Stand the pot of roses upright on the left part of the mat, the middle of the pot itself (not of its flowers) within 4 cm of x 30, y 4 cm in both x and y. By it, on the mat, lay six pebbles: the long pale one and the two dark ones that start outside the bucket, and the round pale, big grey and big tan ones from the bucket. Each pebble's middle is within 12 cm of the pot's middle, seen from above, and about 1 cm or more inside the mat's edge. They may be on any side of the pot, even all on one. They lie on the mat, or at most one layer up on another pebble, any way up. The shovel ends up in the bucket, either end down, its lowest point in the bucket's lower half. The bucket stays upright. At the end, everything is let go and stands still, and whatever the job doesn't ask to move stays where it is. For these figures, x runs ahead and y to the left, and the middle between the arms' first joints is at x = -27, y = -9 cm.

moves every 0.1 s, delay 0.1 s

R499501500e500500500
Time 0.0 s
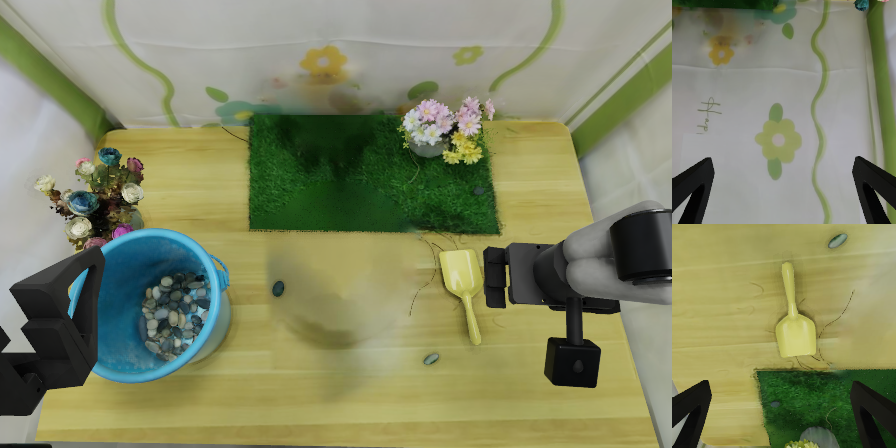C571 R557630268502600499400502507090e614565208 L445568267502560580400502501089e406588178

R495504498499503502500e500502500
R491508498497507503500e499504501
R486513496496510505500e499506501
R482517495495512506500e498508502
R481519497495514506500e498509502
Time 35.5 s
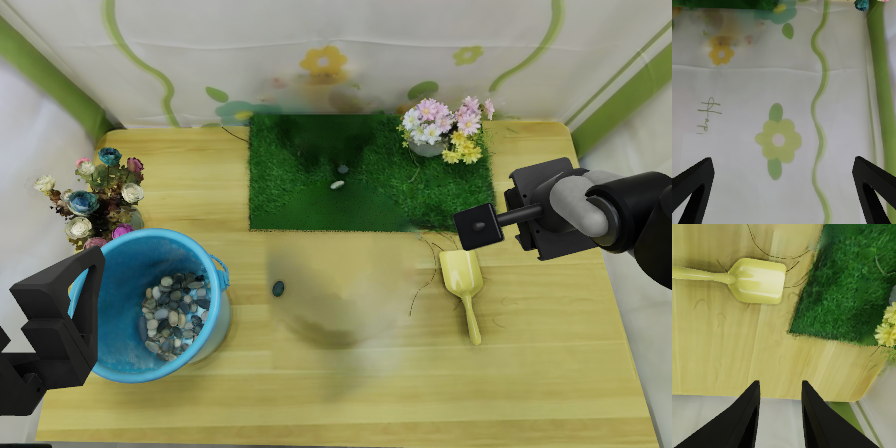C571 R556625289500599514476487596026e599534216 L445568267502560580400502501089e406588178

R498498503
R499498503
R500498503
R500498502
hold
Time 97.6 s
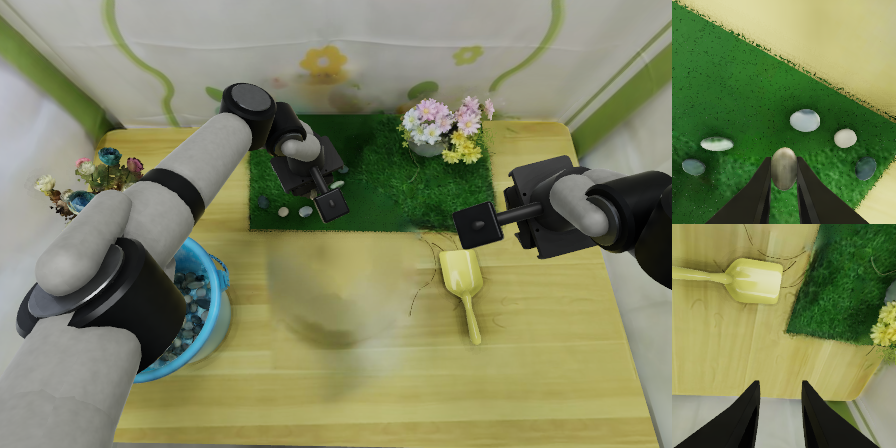C571 R556625290500599515476486596026e599534216 L488669321502599490411497455016e458573257

L508512498
L503512500
L502515498
L505514495
L505511495
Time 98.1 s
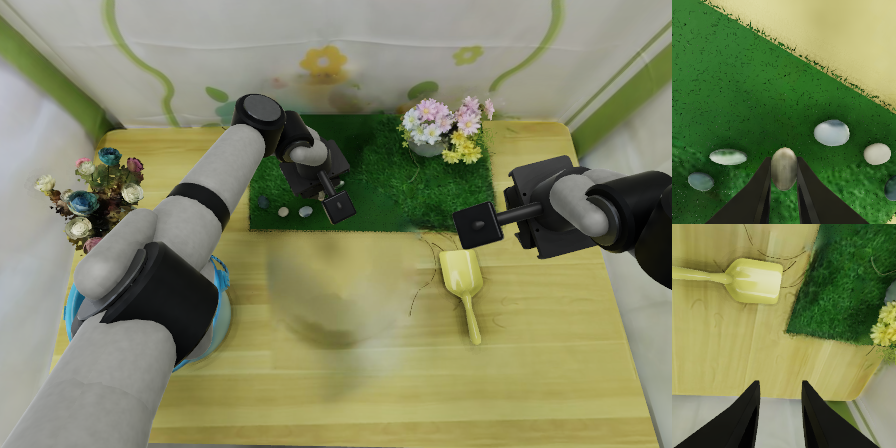C571 R556625290500599515476486596026e599534216 L490674322504600491411499455016e462579258

L504508497
L505507498
L505507497
L504508497
L503505498
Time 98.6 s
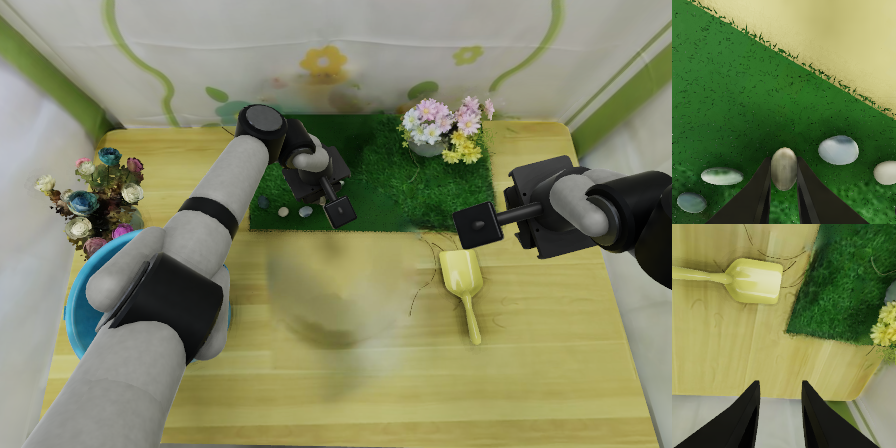C571 R556625290500599515476486596026e599534216 L490678322504600491411499455016e462584257

L504502497499501500514
L504501497499501500512
L503499499500501500508
hold
hold
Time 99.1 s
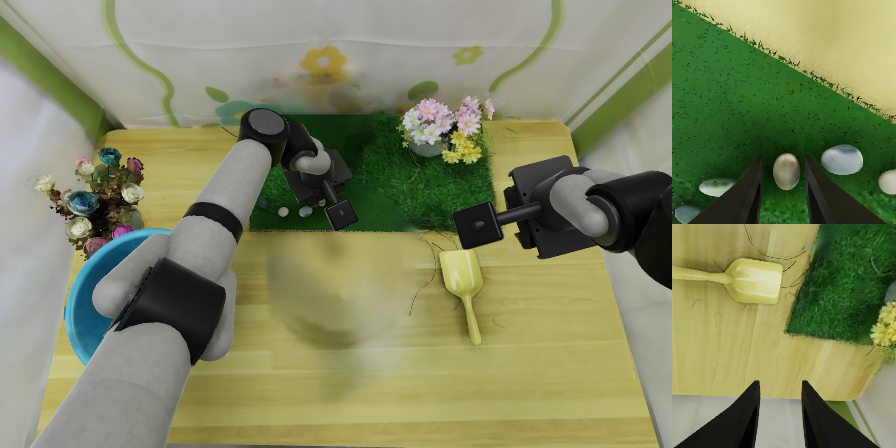C571 R556625290500599515476486596026e599534216 L491679320503599490410498457027e462586257

L500498502
hold
hold
hold
hold
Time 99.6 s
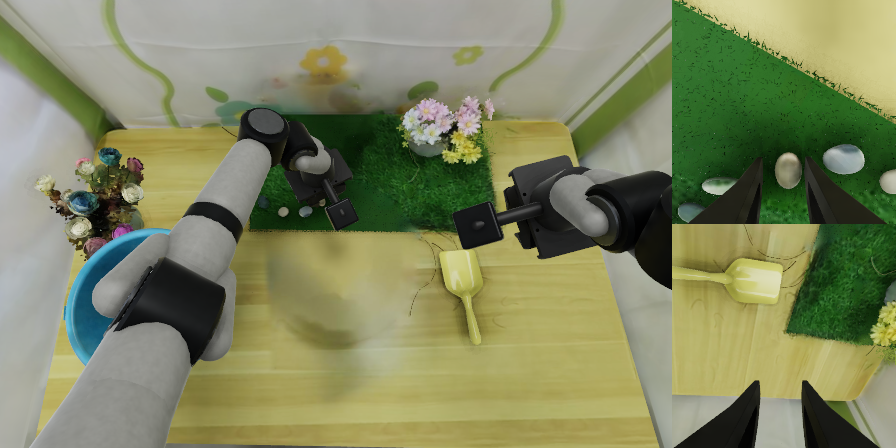C571 R556625290500599515476486596026e599534216 L491679321504599490411499455027e462584257

hold
L500492499
L500483500
L495476503500493500500
L485478508502489502500
L476478506502485503500
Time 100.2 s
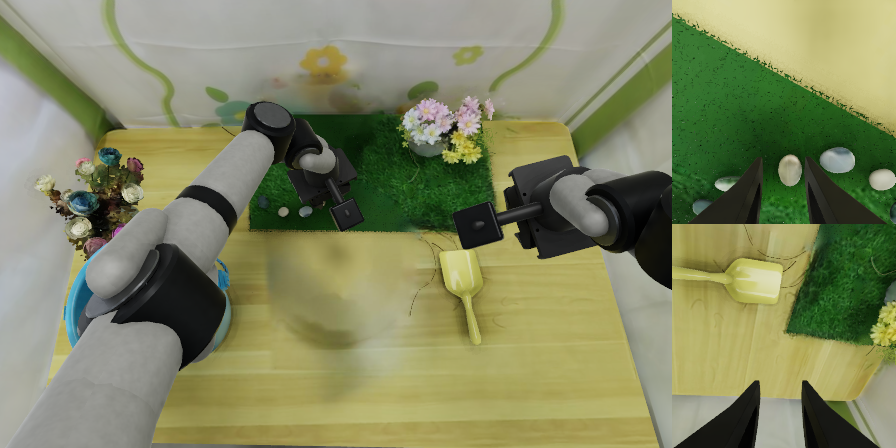C571 R556625290500599515476486596026e599534216 L491673319503599489414497449027e460574257

L470476504502481503500
L467473503502479502500
L465474504502479502500
L463478500501480503500
L465481498501480503500
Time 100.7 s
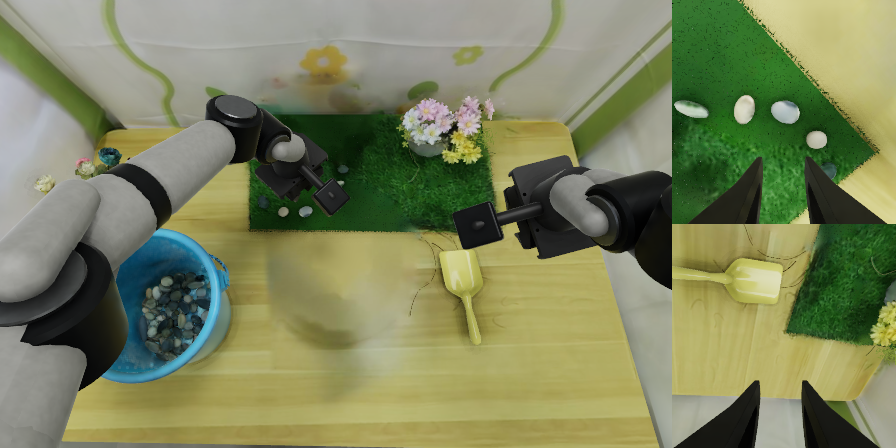C571 R556625290500599515476486596026e599534216 L476662319503600492436496423027e448562254

L466481498500480503500
L466481498501479502507
L465481497501479502507
L465482497501480502510
L466482499501480502507
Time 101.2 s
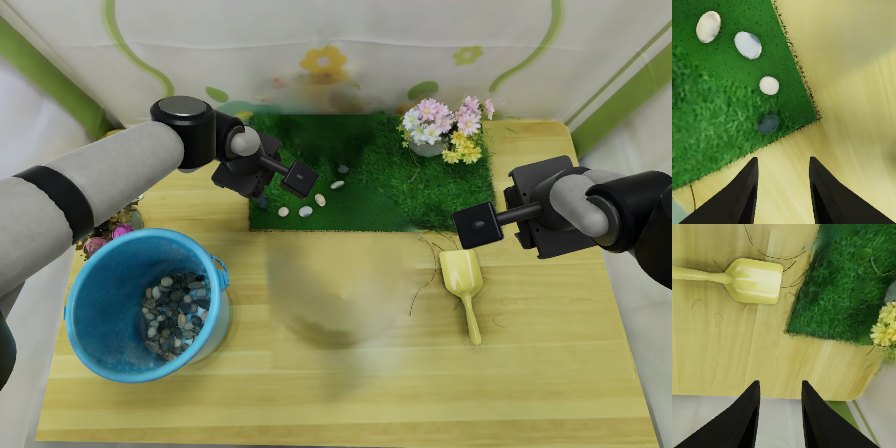C571 R556625290500599515476486596026e599534216 L462655317502600493464494407035e438554249

L467482498501480502510
L468483497501480502507
L467483498502479501510
L467483498502479501507
L466484497501480502510
